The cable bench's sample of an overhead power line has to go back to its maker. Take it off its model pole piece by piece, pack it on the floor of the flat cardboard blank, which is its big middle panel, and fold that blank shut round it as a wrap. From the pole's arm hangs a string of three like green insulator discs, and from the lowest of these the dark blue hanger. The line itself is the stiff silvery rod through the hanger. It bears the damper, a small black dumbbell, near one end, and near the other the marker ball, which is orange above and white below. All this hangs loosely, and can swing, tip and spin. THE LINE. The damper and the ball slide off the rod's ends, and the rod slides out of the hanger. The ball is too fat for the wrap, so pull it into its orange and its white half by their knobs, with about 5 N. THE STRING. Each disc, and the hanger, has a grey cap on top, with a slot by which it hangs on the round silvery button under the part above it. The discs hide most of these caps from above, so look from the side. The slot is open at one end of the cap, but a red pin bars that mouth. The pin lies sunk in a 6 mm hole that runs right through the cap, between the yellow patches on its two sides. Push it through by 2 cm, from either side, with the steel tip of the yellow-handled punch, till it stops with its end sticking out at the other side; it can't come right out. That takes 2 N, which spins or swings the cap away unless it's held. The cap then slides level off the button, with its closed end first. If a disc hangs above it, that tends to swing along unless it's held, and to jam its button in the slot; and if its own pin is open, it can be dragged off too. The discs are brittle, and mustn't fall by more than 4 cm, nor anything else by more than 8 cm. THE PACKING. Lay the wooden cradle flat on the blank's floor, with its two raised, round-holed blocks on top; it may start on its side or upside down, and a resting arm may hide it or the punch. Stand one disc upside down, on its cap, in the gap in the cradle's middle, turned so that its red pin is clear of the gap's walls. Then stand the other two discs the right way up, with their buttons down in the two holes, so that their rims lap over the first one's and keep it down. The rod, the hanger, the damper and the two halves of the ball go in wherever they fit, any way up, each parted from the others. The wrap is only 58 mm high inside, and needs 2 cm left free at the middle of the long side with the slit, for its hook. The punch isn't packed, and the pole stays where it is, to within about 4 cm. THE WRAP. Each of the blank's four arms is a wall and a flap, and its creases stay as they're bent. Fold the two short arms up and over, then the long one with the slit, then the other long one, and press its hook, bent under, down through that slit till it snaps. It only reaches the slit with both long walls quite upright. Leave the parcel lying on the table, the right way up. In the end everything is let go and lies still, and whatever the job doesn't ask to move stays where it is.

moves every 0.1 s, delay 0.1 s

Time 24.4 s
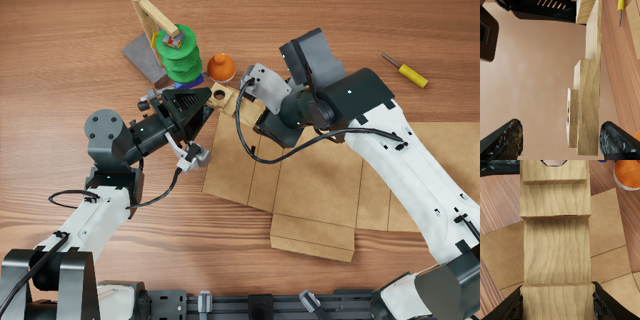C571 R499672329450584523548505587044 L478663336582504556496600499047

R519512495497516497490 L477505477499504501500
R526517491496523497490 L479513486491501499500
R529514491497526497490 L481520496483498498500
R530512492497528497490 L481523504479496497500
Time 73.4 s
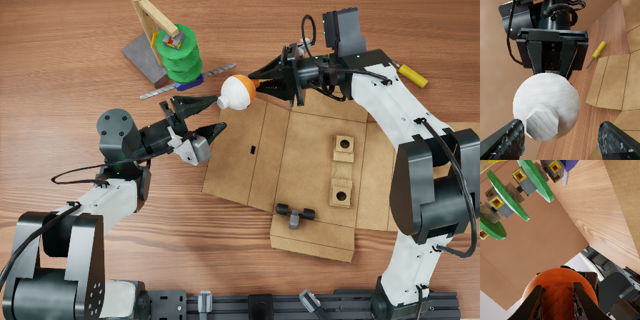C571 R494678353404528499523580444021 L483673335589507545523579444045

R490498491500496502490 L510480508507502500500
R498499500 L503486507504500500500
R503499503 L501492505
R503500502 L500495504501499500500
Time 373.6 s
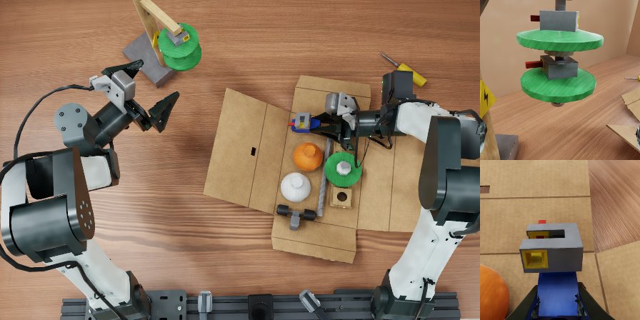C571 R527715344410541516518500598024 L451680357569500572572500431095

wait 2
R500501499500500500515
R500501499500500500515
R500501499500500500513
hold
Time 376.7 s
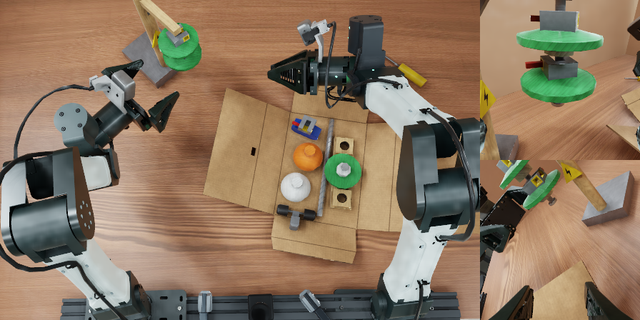C571 R503682362402518512521568570037 L451680357569500572572500431095

R475480522465508510500
R475480524466508509500
R475481526466509509500
R476480528468510509500
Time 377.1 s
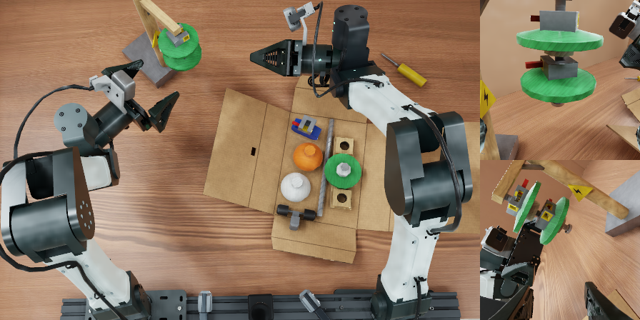C571 R495676366401510512515585551037 L451680357569500572572500431095

R476479529469511509500
R476479530469511509500
R476478531470512510500
R480483524477511508500
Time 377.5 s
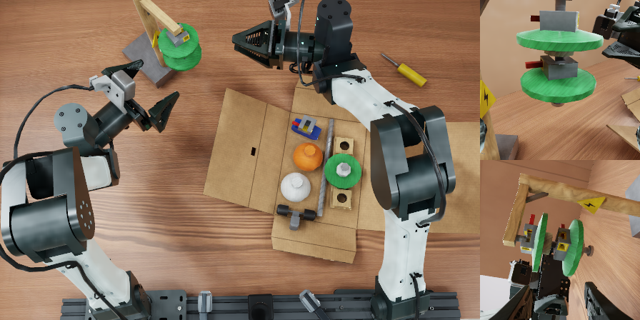C571 R485671373401504515507598520037 L451680357569500572572500431095

R485488518484509505500
R489491514491508503500
R491490513496507502500
R492491512498507502500
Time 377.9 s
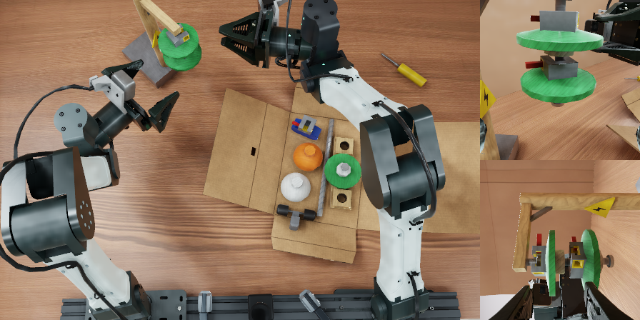C571 R480669375402503518503600503037 L451680357569500572572500431095

R492490511499506502500
R492490511499506502500
R493491511500506502500
R496491511502506501500
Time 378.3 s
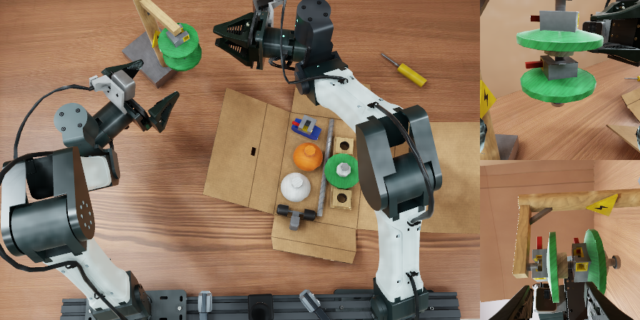C571 R477668374402503519502600497037 L451680357569500572572500431095

R499492512502505501500
R500492512503505501500
R500492512503505501500
R500492512503505501500
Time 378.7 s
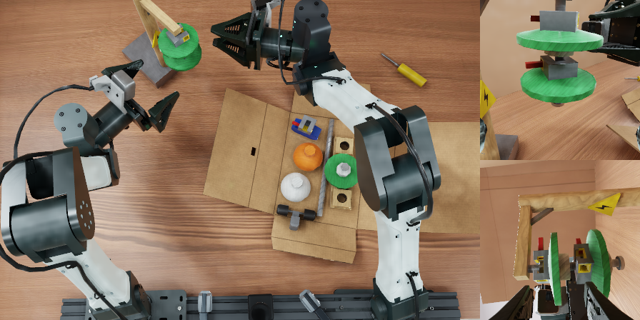C571 R477668374402502520502600496037 L451680357569500572572500431095

R500492512503505501500
R500492512503505501500
R500493512503505500500
R500493512504505500500
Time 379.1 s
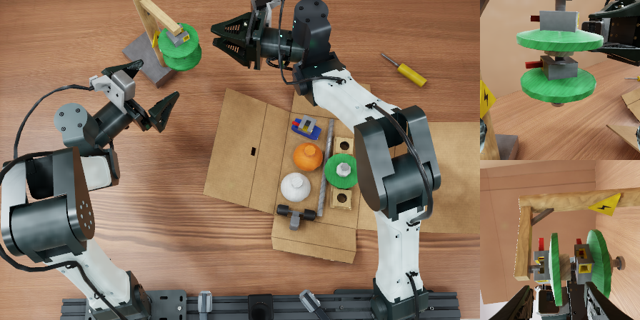C571 R477668374402502520501600495037 L451680357569500572572500431095

R500492512504505500500
R500492511504505501500
R500492511504505501500
R500493511503504500500
R500494511503504500500
R500493511503504500500
R500493511504504500500
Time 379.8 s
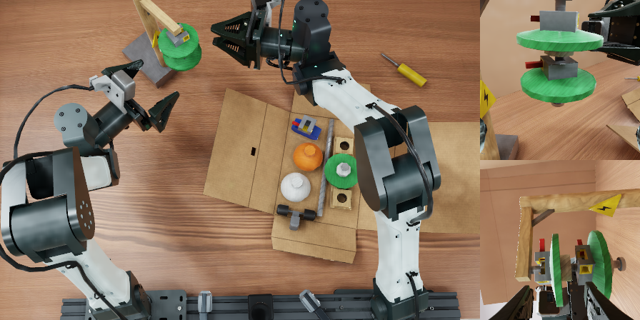C571 R477668374402502520501600496037 L451680357569500572572500431095

R500493511504504500500
R500494511503504500500
R500494511503504500500
R500494511503504500500
R500494511503504500500
R500494511503504500500
R500494510503504501500
R496495507504502501500 L505499506
R492497502503500500500 L509499511500502500500
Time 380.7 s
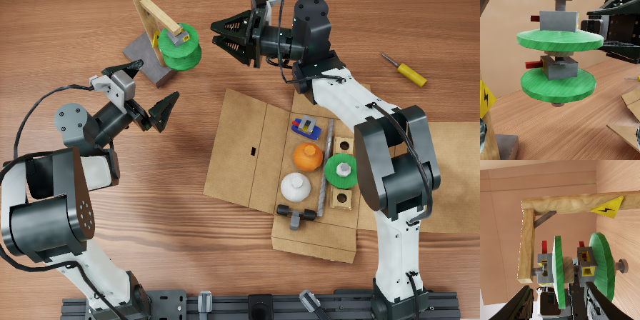C571 R477667375402502520501600496037 L451679358569500572572500431095

R492497501 L507500510
R491496499503499500500 L508504510
R492497499503498500500 L508509510496501499500
R492497499503498500500 L509510512496501499500
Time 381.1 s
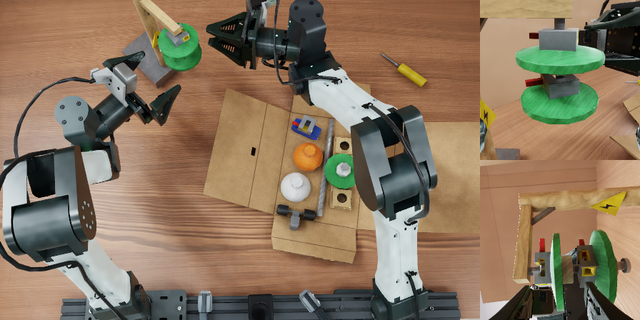C571 R474668374402502519501600496037 L453676360570499571571503430095

R494498500503499500500 L506512509496501499500
R496497501 L505515509495501499500
R498497503 L506516509495501499500
R499497504 L507515510495501499500
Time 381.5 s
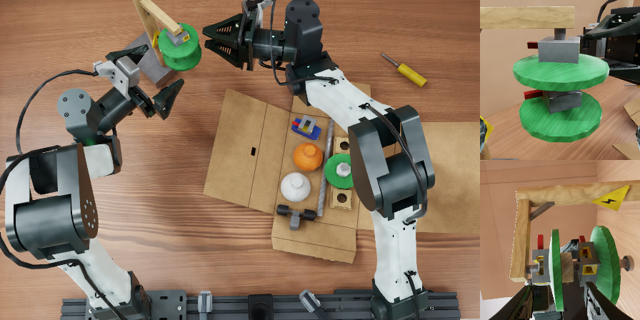C571 R473668373401502517501600496037 L455675363572498570570503428095

R499497504 L508515510495501499500
R499497504 L506516509495500499500
R499497504 L504516507495500499500
R499496504 L502517505495500499500
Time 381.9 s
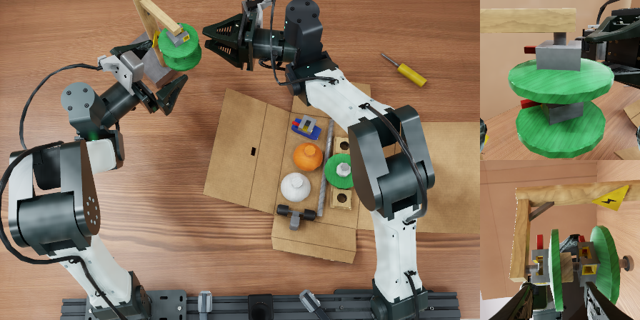C571 R473668373401502517501600496037 L457674364573498569569503427095

R499497503 L502516504495500499500
R499498502 L502516503495500500500
R499499502 L502516503495500500500
R499499502 L502515503496500500500
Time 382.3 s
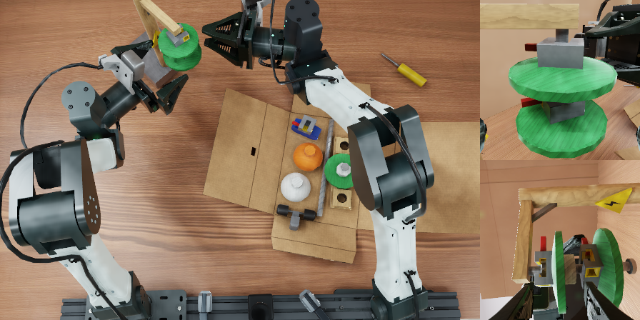C571 R472667373401502517501600498037 L457675365573499569569503427095

R499499502 L502513503497500499500
R499499502 L502513503496500499500
L502514503496500499500
L502514503496500499500
